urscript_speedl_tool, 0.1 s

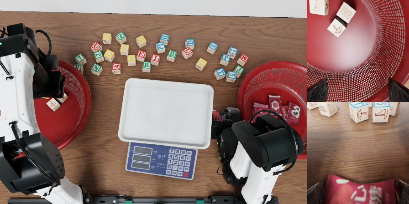R 276 891 287, 4 41 91, 100 5 -7, 74. L -276 728 291, 0 100 -1, 100 0 1, 62. Camera 913, 4 94 35, 100 -4 0

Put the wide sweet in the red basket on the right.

speedl(in_tool([-0.013, -0.008, 0.017, -0.11, 0.01, -0.07]), a=5) # right
rq_move(26) # right
speedl(in_tool([0.000, 0.000, 0.000, 0.00, 0.00, 0.00]), a=5) # left
rq_move(97) # left
